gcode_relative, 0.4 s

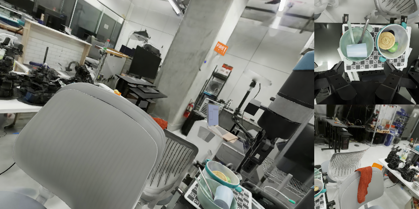R 235 101 380, 0 -17 -99, 0 -99 17, 76. Camera 305 605 520, 46 -85 -24, -75 -52 41

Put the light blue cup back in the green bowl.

G91 G1 X1.3 Y0.3 Z2.1 A0.0 B-0.3 C0.0 S75.8
